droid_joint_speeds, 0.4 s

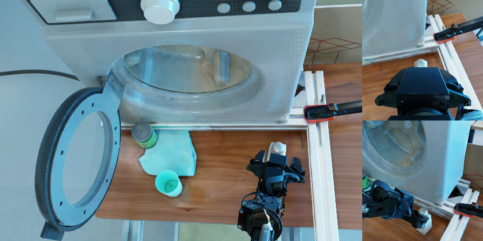R joints -10 -15 76 1 -14 2, 206 -40 32, 67 -13 -73, -20 -98 0, 50. Camera 4 1 773, 35 18 -92, 7 -98 -17

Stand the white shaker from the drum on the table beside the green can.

[-0.03, -0.08, 0.01, -0.12, 0.03, 0.10, 0.01]
